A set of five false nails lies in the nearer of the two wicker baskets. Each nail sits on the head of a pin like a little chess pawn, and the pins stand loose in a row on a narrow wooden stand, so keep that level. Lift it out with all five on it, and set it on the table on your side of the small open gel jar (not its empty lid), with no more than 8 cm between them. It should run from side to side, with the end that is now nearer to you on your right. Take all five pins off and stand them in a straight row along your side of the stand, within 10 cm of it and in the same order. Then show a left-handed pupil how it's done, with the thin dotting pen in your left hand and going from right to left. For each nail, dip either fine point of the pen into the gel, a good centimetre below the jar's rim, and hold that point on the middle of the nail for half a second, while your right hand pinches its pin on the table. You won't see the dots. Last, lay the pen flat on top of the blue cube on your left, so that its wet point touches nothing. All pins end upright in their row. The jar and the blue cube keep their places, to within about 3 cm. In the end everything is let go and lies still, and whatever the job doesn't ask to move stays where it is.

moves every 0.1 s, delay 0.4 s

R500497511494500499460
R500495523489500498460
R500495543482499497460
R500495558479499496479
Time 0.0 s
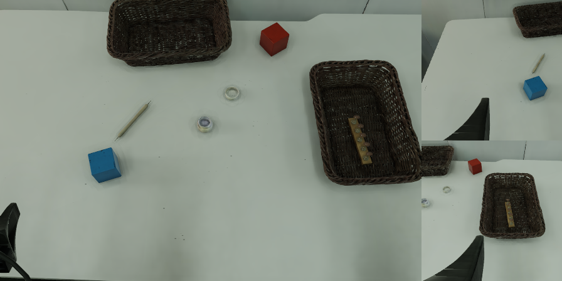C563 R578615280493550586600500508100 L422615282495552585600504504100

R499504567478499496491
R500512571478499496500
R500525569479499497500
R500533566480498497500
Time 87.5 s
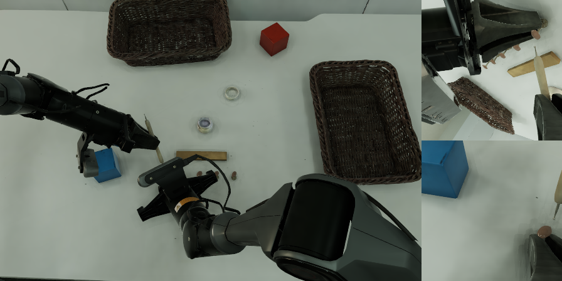C563 R472687320460562567586500551007 L469668330575566495457555572007

hold
hold
L500501498500501500493
L499503498500502501493
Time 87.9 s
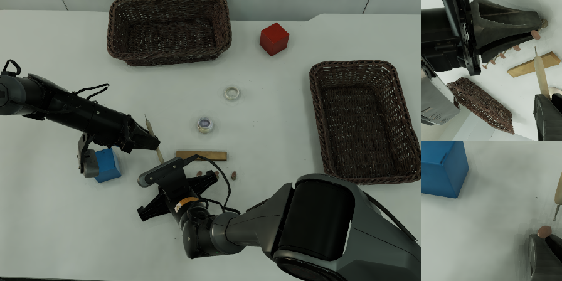C563 R472687320460562567586500551007 L470668330576565495457555572007

L498505497
L498506496500503501493
L499506496500503501493
L499506496
L499504497
L499503498
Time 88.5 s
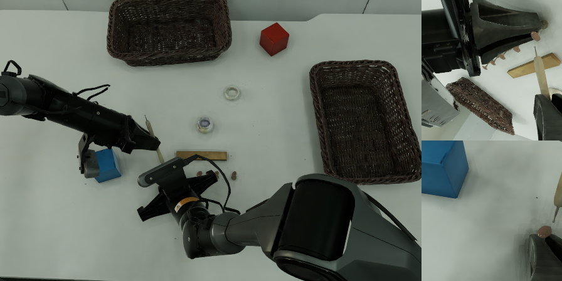C563 R472687320460562568586499551007 L470668329576565495458555572007

L499502498
L499501498
L499501498
L499501498
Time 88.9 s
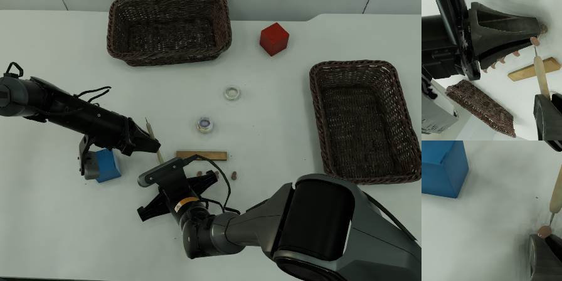C563 R472687320460562568586499551007 L470670329576565494458555572007

L499501498
hold
hold
hold
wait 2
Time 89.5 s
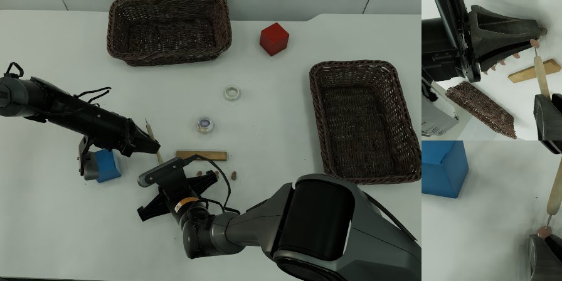C563 R472687320460562568586499551007 L469670328575566493459555573007

L500501500
L500502499499500500493
hold
hold
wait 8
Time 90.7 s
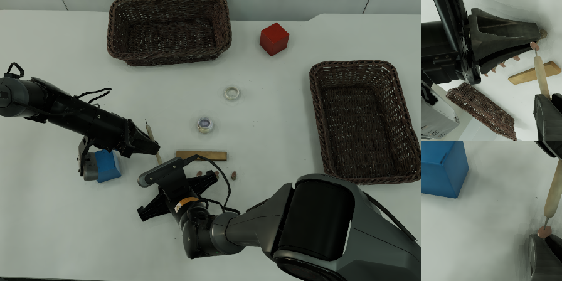C563 R472687320460562568586499551007 L469670328575566492459555572007

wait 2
R500500500500500500513 L502487500500502500493
R500500500500500500513 L505474499501504500493
R508494493501501499509 L500475499508504504493
R516486485 L495481498514504507493
R531480486 L489489499524504513493
R541476492 L485493500532505517493
R550471498501499502500 L482493501537509521493
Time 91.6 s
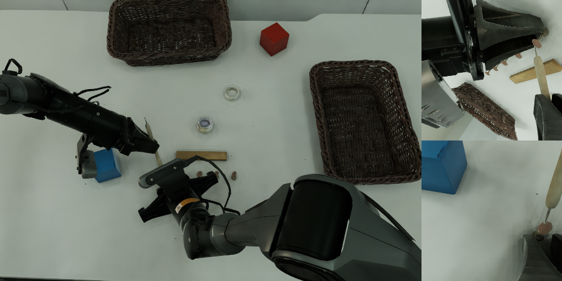C563 R473688319461563567586499551019 L469666328574567492459554574007

R555468500501497502500 L481493502538511523493
R560469499499496501500 L480493503537513525493
R561471497498495500500 L479493503536515526493
R560471496498495500500 L478494503533517528493
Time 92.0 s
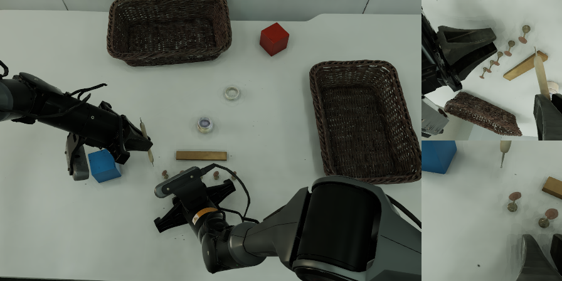C563 R485684313462565566586497552019 L465663327562578509458523588007

R560472496498495500500 L477495502531517530493
R559472495499495500500 L476496501529519533493
R559473495499495500500 L475497500527521535493
R550477495499496500500 L476497500524522536493
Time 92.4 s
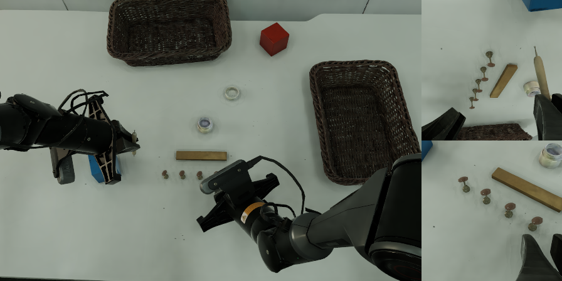C563 R506675312460567563583498556019 L458662326542585531474478594007

R542481495499496500500 L477498499522522536493
R521487498500496500500 L478500498519524538493
R505491500501497500500 L478501498516524540493
R498494502 L478502497513523540493
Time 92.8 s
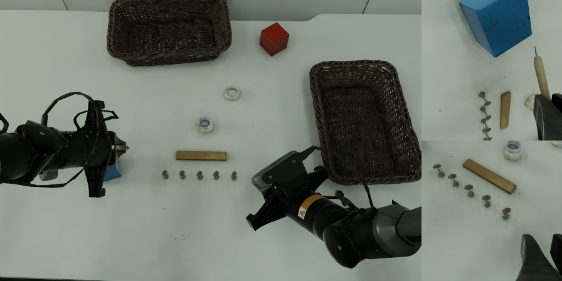C563 R526666311457568559580499559019 L451663325521585548509450586007

R498495503 L477503496510521539493
R498494504 L479505496508521540493
R498494503 L480506496506522541493
R498494503 L483507498505521539493
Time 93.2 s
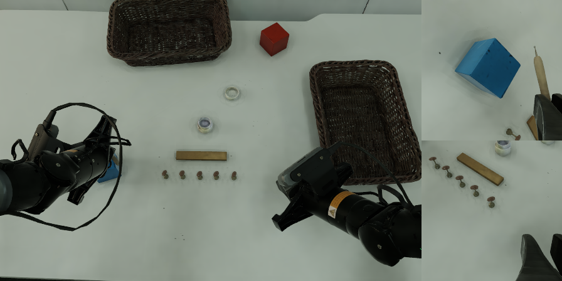C563 R531664310456570557578499562019 L446664324502580560553448567007

R498494503 L486507499503520538493
R498495503 L492508503502515529493
R499496502 L497508506501510521493
R499498501 L496504506501504511493
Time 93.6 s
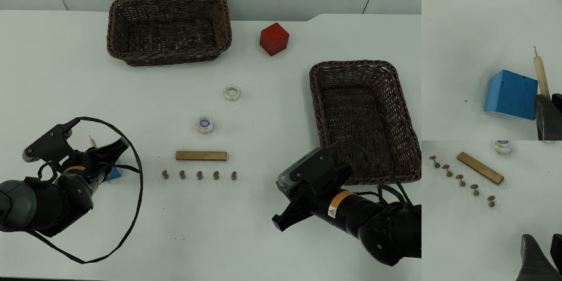C563 R531664310456570557578499562019 L440667322486574566585474547007

L496499507502501506493
L496496505502499503493
L496495505502499503493
L497495504502499502493
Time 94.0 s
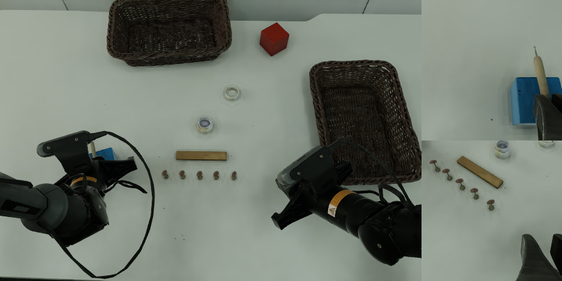C563 R530663311455568558579499562019 L439671322478570568594497534007

L497496504502499502493
L497496503502500502493
L497496503502500502493
L497497503
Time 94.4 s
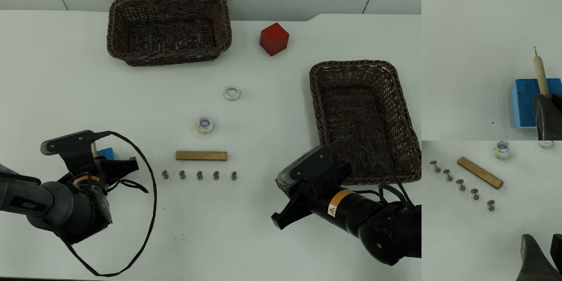C563 R530663311455568558579499562019 L439671323477570568594499533007

L498498502
L498498501
hold
hold
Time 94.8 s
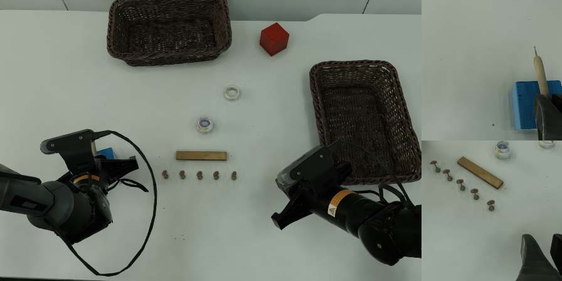C563 R530663311455568558579499562019 L438670323476569569594499533007

hold
hold
L502502501
L503504503501500499493
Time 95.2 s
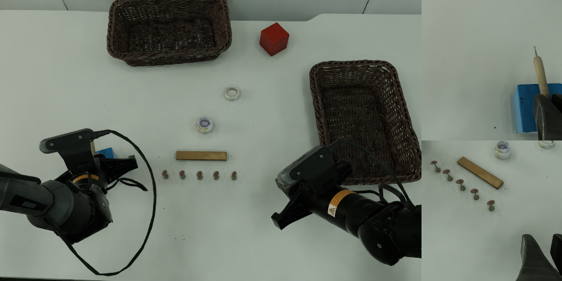C563 R530663311455568558578499562019 L438670324476568569594500533007

L504506504
L504507504
L505508504
L504506503
L504506502
L503506502
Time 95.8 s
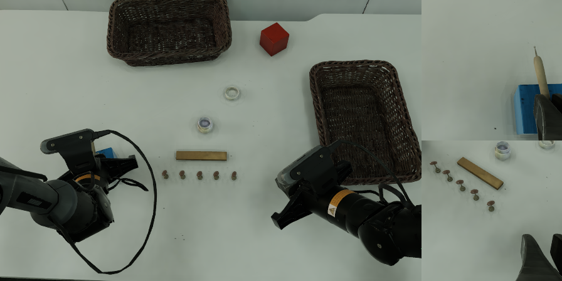C563 R530663311455568558579499562019 L438671324475568569594500535007

L503507502
L503507501
L503507501
L503507501
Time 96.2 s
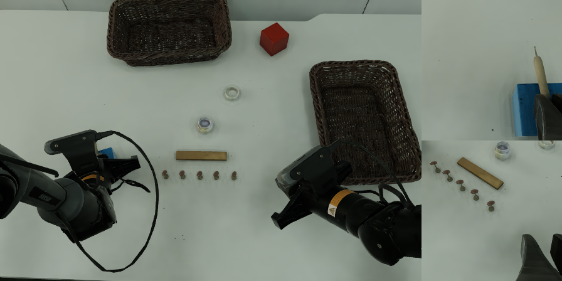C563 R530663311455568558579499562019 L438673325475568569594500535007

L503507501
L503507501
L500500500500500500493
L500500500500500500493
